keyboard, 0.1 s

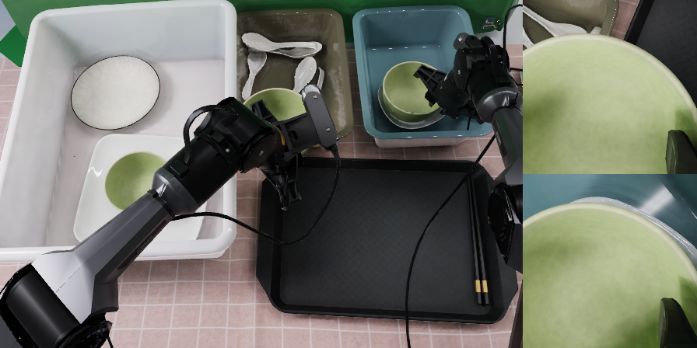R 295 814 524, 3 95 32, 76 18 -62, 19. L 6 662 341, 25 91 34, 32 25 -91, 6. Camera 882, -5 90 43, 100 5 0

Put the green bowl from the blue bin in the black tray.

R> f1 s1 x19 L> d6 f6 s5 e1 x6
